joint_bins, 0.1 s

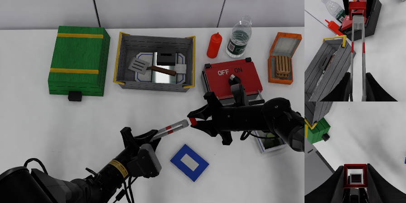R joints 12 100 -54 68 46 6, 335 -88 139, 26 72 -64, -61 -40 -69, 25. L joints -47 108 -27 -8 -58 48, 298 17 113, 73 -61 -31, -62 -38 -69, 16. Camera 17 24 924, 43 0 -90, 0 -100 0

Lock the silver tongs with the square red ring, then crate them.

129 127 129 128 127 128 36 128 128 128 128 128 128 0
